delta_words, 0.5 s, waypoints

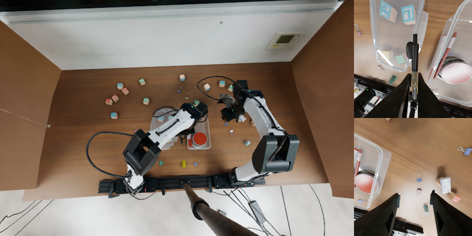R 273 791 318, -6 100 6, 90 3 44, 54. L 19 804 232, -21 98 0, 96 20 18, 11. Camera 918, 0 93 36, 100 0 0

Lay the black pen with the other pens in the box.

R right 67 down 4 away 24 tipnear 1 ccw 12 tipright 3 open 1 L right 67 down 11 away 11 cw 5 tipleft 2 close 11
